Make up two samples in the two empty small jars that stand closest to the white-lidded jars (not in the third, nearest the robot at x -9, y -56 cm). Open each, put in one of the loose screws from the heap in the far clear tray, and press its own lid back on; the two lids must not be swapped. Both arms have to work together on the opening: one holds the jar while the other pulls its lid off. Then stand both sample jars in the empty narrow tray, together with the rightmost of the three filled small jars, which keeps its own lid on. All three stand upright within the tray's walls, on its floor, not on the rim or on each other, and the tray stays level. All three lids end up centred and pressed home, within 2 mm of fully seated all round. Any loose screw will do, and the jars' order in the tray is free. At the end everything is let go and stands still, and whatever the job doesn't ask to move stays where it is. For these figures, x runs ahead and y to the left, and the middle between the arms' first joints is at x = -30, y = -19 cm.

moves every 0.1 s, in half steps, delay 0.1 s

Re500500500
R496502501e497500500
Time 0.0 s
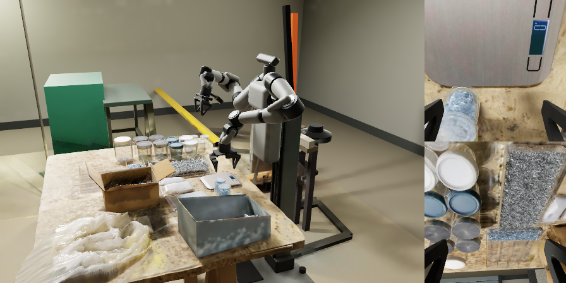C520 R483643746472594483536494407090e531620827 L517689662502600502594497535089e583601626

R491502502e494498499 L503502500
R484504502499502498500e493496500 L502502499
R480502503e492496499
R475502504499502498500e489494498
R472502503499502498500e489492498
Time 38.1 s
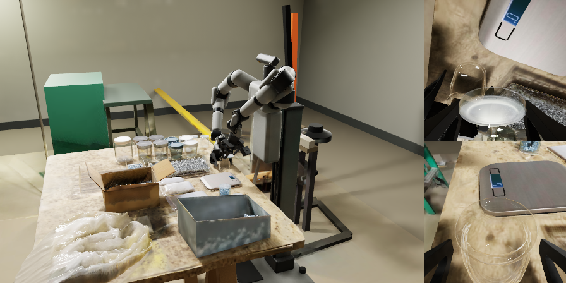C520 R518703708525531408403500474080e515628813 L521685691477594525428501431055e574577639

L505496481
R498492507 L504496479501496502490
R496486515 L506496475
R493482520 L507496470500496500490
R493482520 L504494469500494500490e531506491
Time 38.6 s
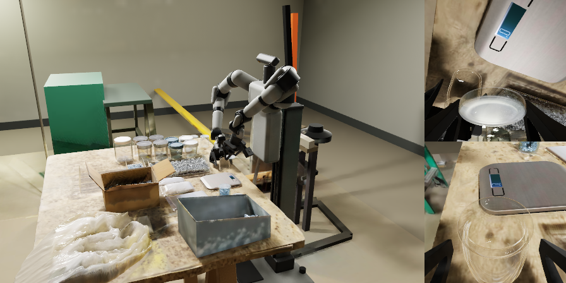C520 R517702710524531408403499474080e515626813 L523684686476594525430501429055e580576638

R495482519 L504494469e532506493
R495482519 L509496468502494499490
R495482519 L509496473
R495486514 L507498480
R492484513 L504498482500496500490
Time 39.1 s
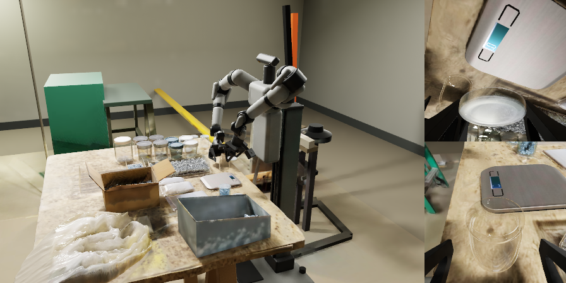C520 R516699714524531408403499474080e517621816 L524683679475594524432501426055e586577638

R491478514503500500500 L502496483
R486476518 L504496479
R485476519505500504500 L503496478500496500490
R487478520 L504496479
R489476518504500502500 L504498479
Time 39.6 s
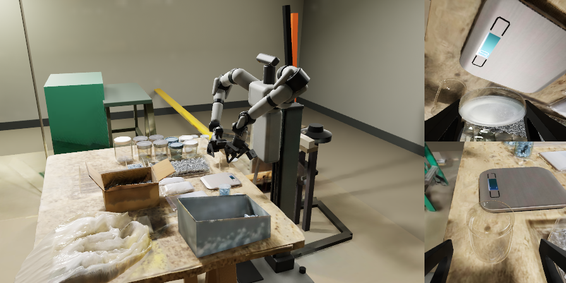C520 R514694718524533409403499474080e518615818 L525683675475594524434501425055e589576638

R487478520 L504498479500498500490
R486476518504502502500 L504496479500496500490
R491486512 L502496486
R488486507504500502500 L500498493
R483484508507500502500
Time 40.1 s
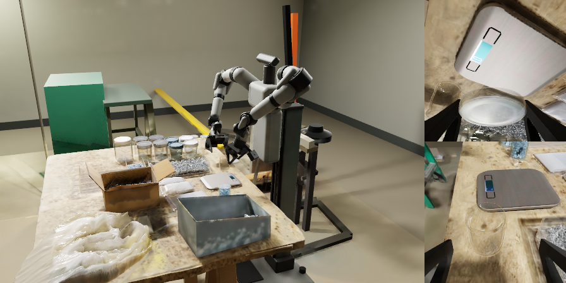C520 R511689722523536409403498475080e521608819 L526683671474594523436501423055e592576638

R478476507508502507500
R476476508508502507500
R478478507508502504500
R476480508508502504500
R478476507508500504500
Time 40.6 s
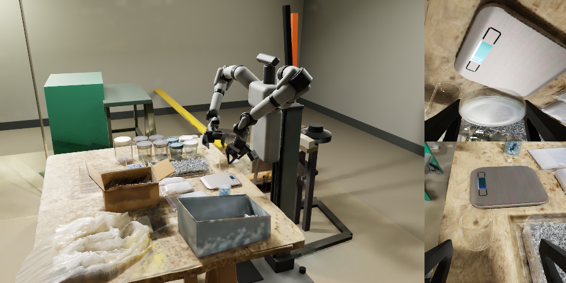C520 R507685723521541411403496476080e522602820 L526683671474594523436501423055e592576638

R478478507508500504500
R484484505505502504500
R480490500505502504496
R473492498508502504500
R468490494508500507500
